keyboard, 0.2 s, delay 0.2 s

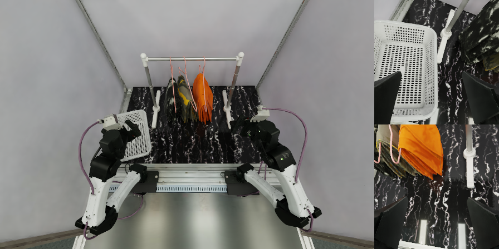R 245 623 372, -18 32 93, 96 24 10, 85. L -312 636 352, -16 28 95, 95 -23 23, 85. Camera 963, -2 86 50, 100 2 0

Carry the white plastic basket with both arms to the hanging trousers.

R> a27 f10 s2 k2 q2 j1 x29 L> a23 f10 w5 k2 q2 j1 x41
